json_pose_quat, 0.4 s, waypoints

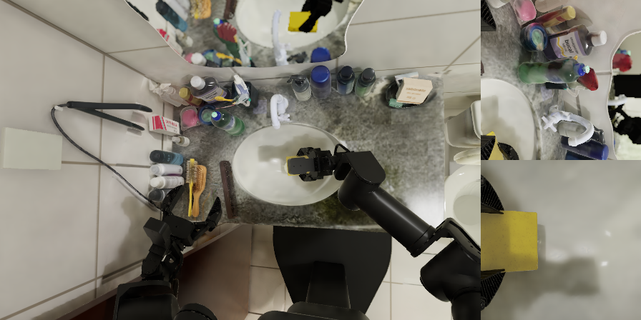R 345 95 -89, -1 52 -86, 99 11 6, 61. L 262 337 220, 78 -20 -59, -25 -97 0, 105. Camera 308 -5 982, 5 29 -95, 2 -96 -29
{"right": {"position": [0.345, 0.095, -0.089], "rotation": [0.180, -0.638, -0.722, -0.200], "gripper": 0.061}, "left": {"position": [0.262, 0.337, 0.220], "rotation": [0.056, 0.885, -0.112, 0.448], "gripper": 0.105}}

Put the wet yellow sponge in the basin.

{"right": {"position": [0.347, 0.110, -0.111], "rotation": [0.181, -0.638, -0.722, -0.199], "gripper": 0.055}}
